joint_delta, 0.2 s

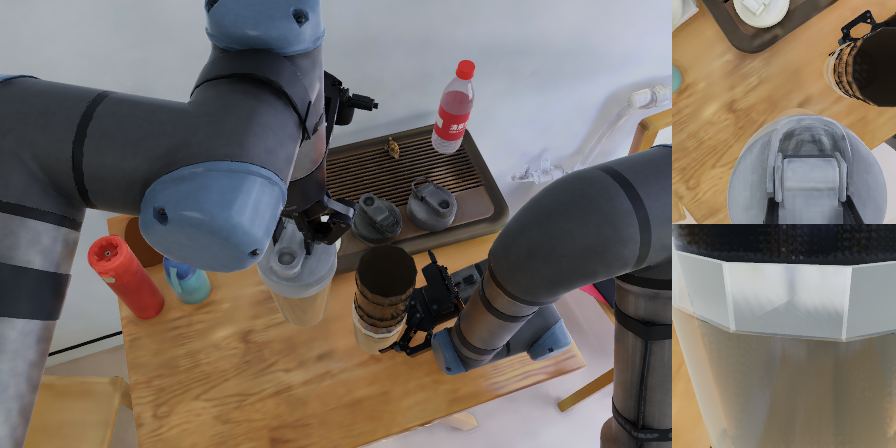R joints -90 -127 -142 0 160 -89, 366 -182 27, 1 94 -34, 100 -1 0, 78. L joints -119 -94 -67 -110 90 5, 364 -60 458, -1 0 -100, -57 -82 0, 34. Camera 70 -12 1007, 47 -16 -87, -32 -95 0

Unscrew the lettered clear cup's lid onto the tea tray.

R500500500500500500460 L471450605445500497466
